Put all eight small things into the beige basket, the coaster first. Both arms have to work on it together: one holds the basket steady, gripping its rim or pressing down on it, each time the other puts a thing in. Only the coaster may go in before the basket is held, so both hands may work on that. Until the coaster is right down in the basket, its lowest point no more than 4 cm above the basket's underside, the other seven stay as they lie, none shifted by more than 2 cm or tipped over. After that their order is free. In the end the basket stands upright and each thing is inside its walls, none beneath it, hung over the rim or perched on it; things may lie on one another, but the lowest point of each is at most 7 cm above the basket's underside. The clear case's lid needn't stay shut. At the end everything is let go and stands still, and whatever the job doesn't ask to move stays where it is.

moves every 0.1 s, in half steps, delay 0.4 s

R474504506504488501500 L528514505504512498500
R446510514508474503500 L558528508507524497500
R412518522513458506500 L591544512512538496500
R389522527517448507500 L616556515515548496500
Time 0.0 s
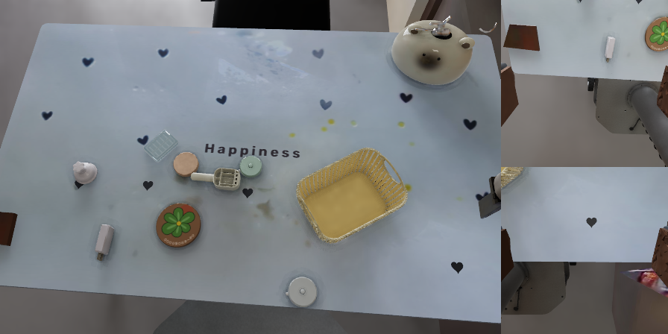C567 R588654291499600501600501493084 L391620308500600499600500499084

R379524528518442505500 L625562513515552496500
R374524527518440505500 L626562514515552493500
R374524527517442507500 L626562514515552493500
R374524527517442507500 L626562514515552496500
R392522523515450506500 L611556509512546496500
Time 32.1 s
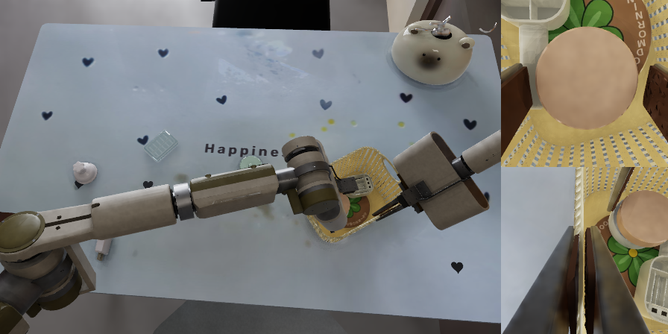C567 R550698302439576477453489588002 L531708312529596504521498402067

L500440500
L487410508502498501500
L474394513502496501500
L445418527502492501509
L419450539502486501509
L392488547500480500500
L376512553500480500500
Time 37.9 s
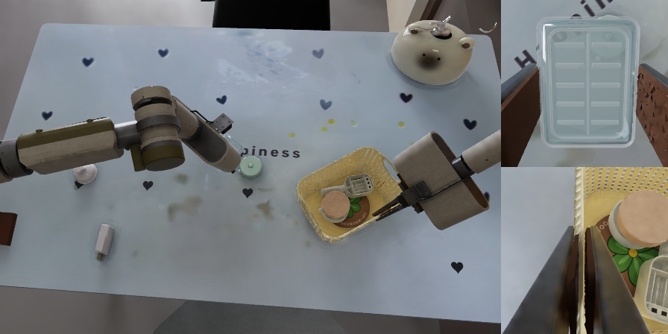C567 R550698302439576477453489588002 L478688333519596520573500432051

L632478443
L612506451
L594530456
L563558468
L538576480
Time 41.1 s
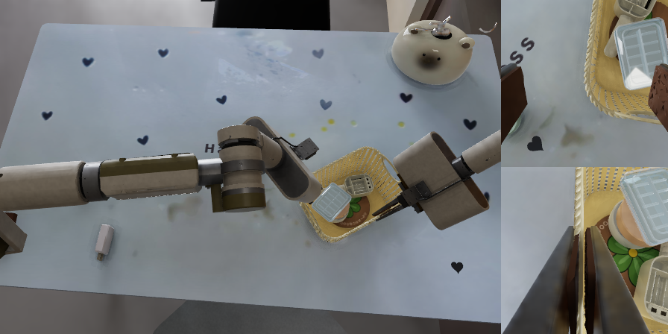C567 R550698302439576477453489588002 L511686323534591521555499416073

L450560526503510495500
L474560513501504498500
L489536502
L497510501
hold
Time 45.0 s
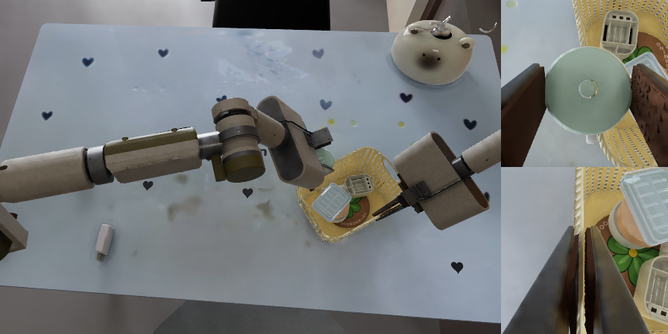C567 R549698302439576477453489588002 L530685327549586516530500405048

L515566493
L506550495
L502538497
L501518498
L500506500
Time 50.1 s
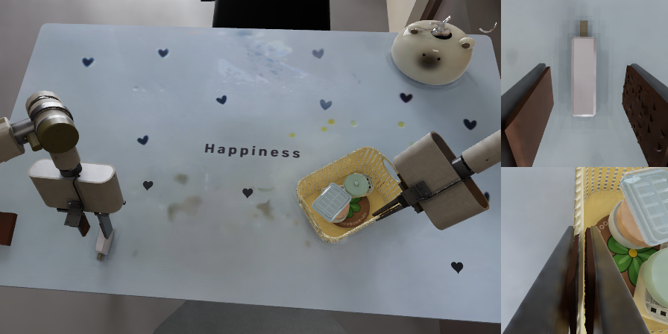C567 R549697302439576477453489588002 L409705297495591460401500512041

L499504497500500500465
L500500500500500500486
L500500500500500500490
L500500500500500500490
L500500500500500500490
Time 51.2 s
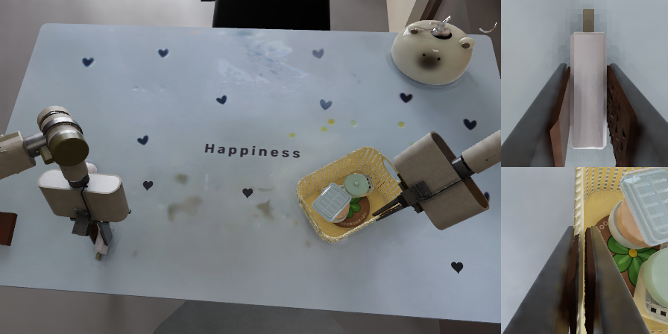C567 R549697302439576477453489588002 L409710295495591459401500512018

hold
hold
L529496503500490500490
L561490506500482500490
L601482512501474498490
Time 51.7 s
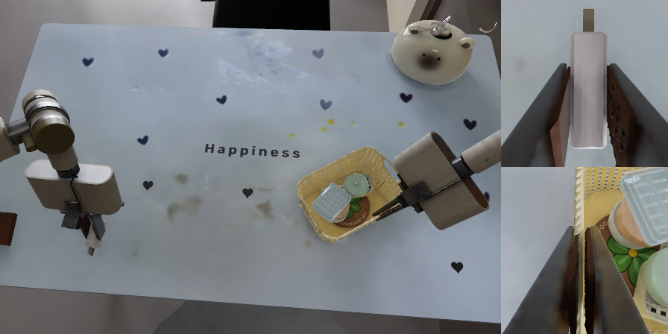C567 R549697302439576477453489588002 L409701296495591460401500512018

L628478516501466498490
L638476515501464498490
L641474515501464498490
L641474515501464498490
L638476515501464498490
L638476515501464498490
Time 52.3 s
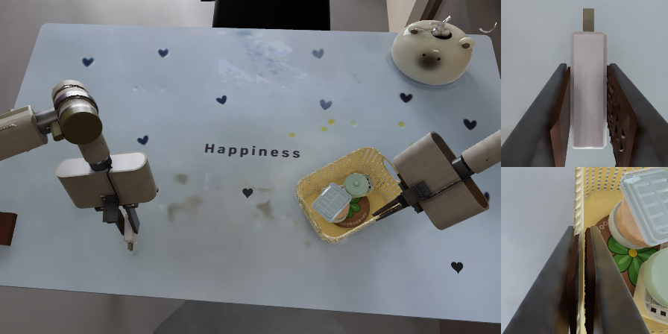C567 R549697302439576477453489588002 L432697298505591460401500488017

L641476515503462499490
L641476515503462499490
L639474514501464498490
L639474514501464498490
L640476512501464498490
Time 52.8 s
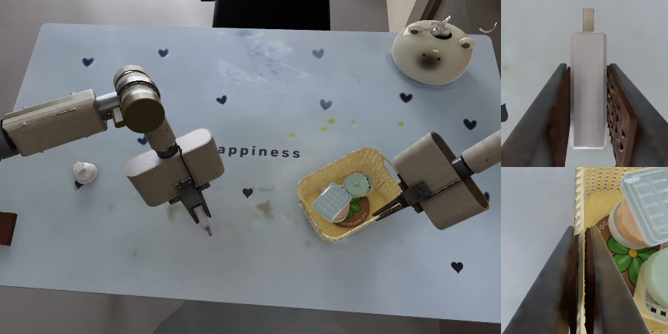C567 R549697302439576477453489588002 L468691303520592465412501453017

L640478512501464498490
L640480512500464500490
L618508509500470500490
L596534506501478498490
L558554501500486500490
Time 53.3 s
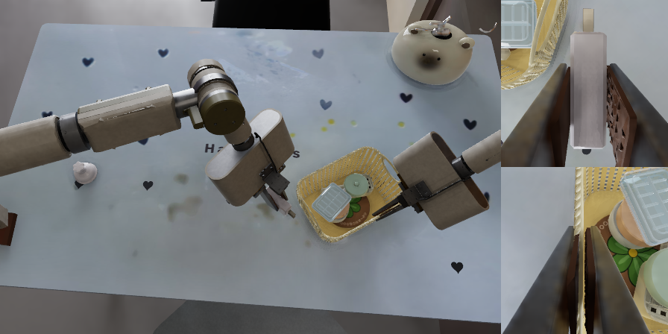C567 R549697302439576477453489588002 L505685307531592476435502424017

L531562497500492500490
L514552497
L504538498
L501518498
L501506498
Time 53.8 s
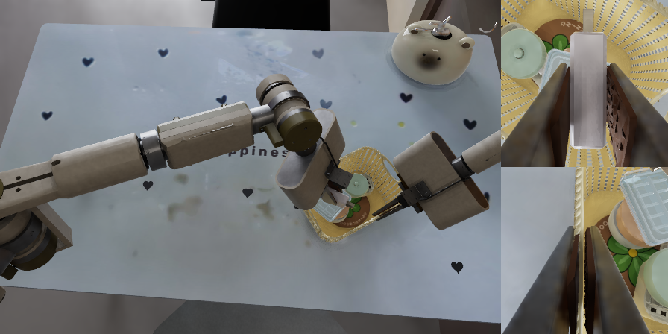C567 R549697302439576477453489588002 L529691310536592484453503412017

hold
hold
hold
L500498500500500500514
L500500500500500500511
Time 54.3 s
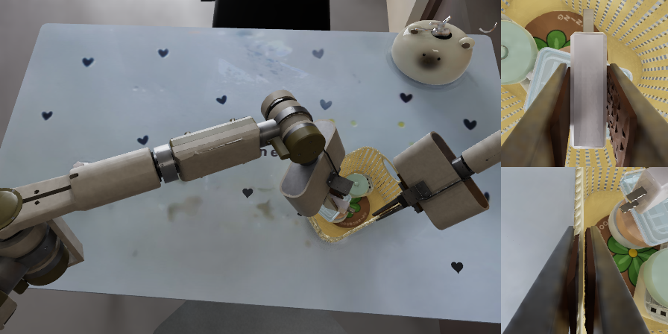C567 R549697302439576477453489588002 L530698310536592484454503411018

hold
hold
hold
hold
L494470501
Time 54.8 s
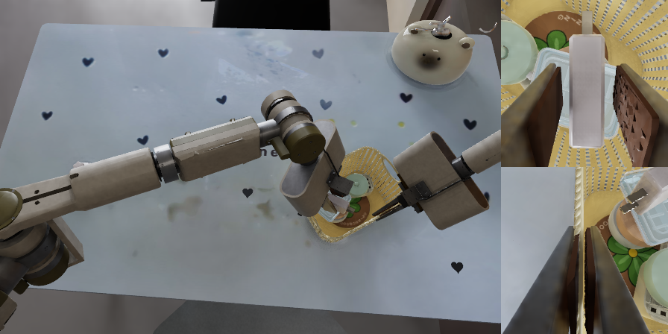C567 R549697302439576477453489588002 L530698310536592484454503411029

L492442502
L464434509501494498519
L439436514501490498519
L399462523499486497505
L376488528499480497500
L362506531499478497500
L361512528499480497500
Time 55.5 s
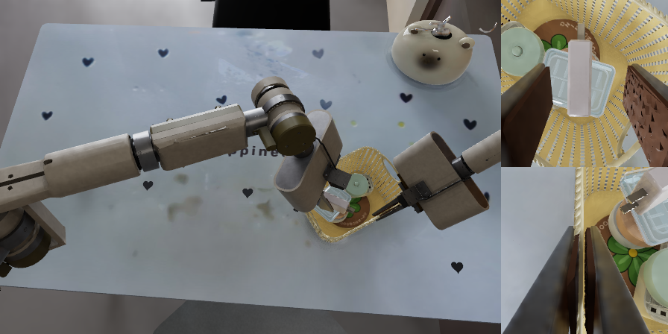C567 R549697302439576477453489588002 L525687310537592485456503410045

L360514527498478496500
L361514528498478496500
L361516528498478499500
L363514526499478497500
L361514525498478496500
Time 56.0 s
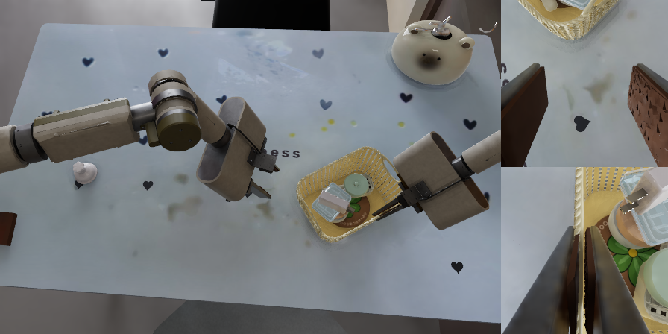C567 R549697302439576477453489588002 L494685316542590492472504404047

L360516527498478496500
L360514527499478497500
L361514525498478499500
L362514524498478496500
L362514524498478496500
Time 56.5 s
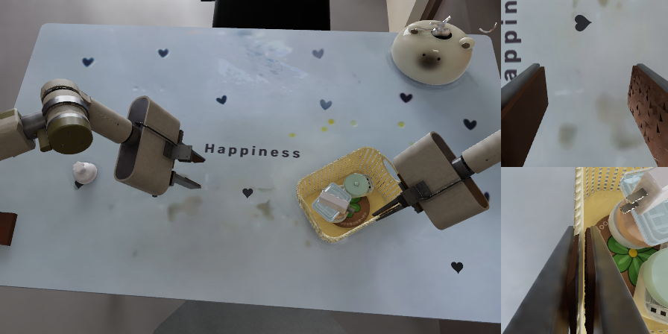C567 R549697302439576477453489588002 L459688323546589499491504400047

L361514525498478496500
L363514526499478497500
L362514524498476499500
L365514523498478496500
L391510520499482497500
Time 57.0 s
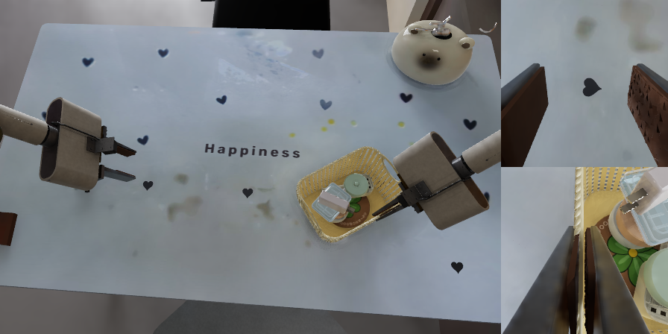C567 R549697302439576477453489588002 L424692329549587507510502401047

L417508515498486499500
L459504506498494499500
L486502503
hold
hold
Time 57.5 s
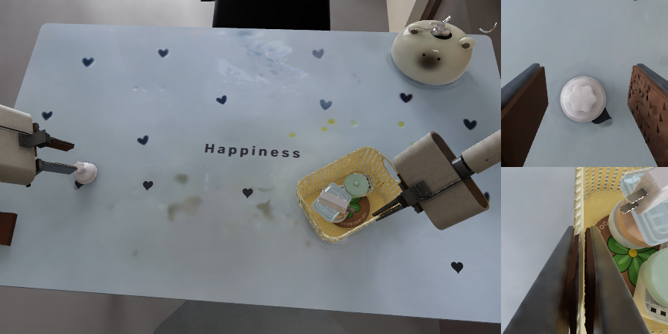C567 R549697302439576477453489588002 L392695335549586515528501404047

hold
L504524498
L508550496
L509556494
L511552498
L509540501
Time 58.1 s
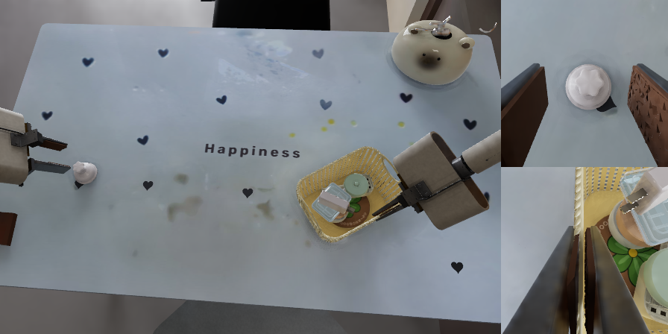C567 R549697302439576477453489588002 L389696335549586515529500404047

L509528501
L504514501500500500462
L501504498500500500462
L500500500500500500482
L500500500500500500490
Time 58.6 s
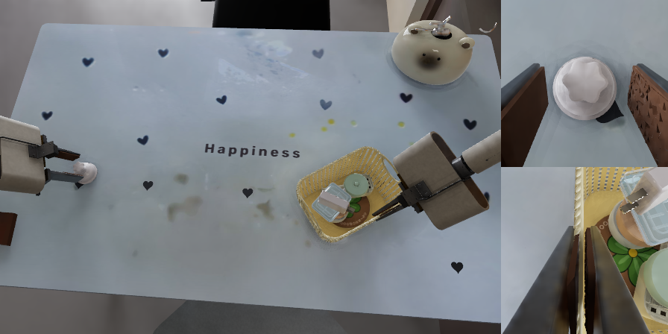C567 R549697302439576477453489588002 L391708335549586515530500404047

L500500500500500500490
L500500500500498500489
L500478500
L500456500
L499442502
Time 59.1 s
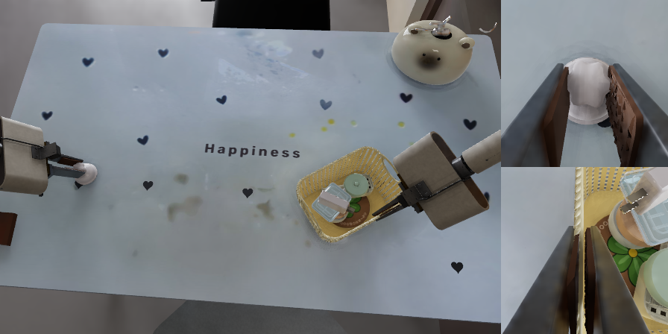C567 R549697302439576477453489588002 L391709335549586515529500404021

L499440502
L501464503
L501488503
hold
hold
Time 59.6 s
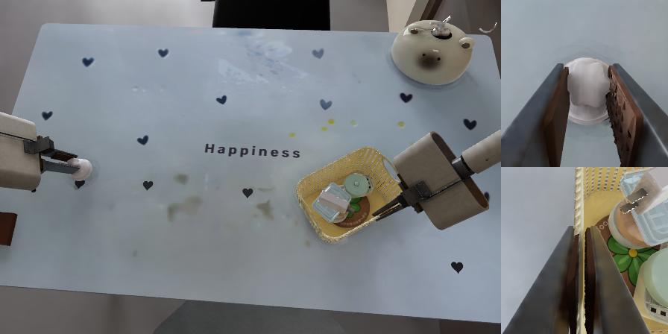C567 R549697302439576477453489588002 L391701335549586515530500405021

hold
L531496497
L562492494
L603488489
L628484487
L644482485
L644482485
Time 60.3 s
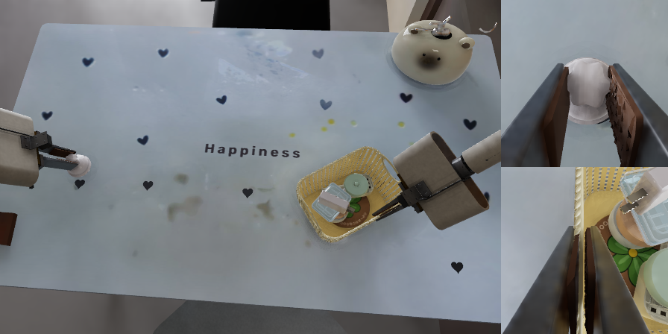C567 R549697302439576477453489588002 L395697335549586516531500405021

L644482485
L644482485
L644482485
L645480484
L647480485
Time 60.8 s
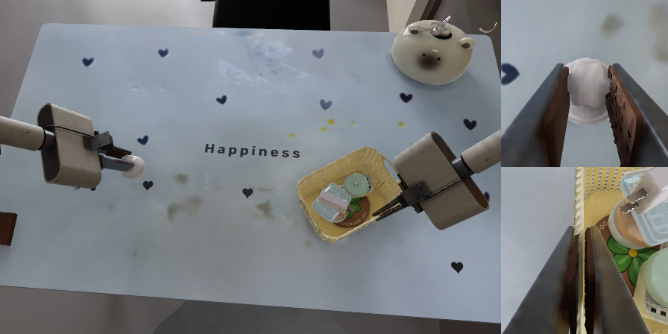C567 R549697302439576477453489588002 L428693332549586516532500405021

L646482486
L645482484
L646480482
L648480483501504498490
L645482484
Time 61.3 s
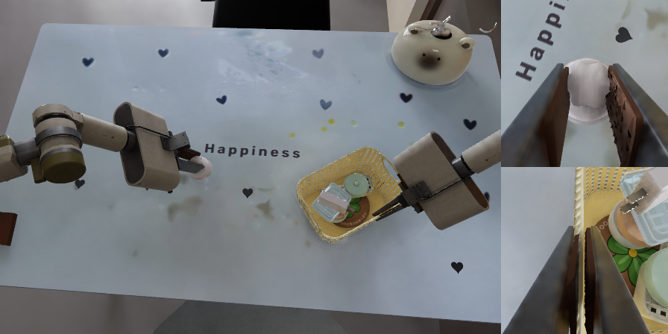C567 R549697302439576477453489588002 L465689329549586516531500405021

L645482484
L646480482
L646482482
L646486479
L625512482
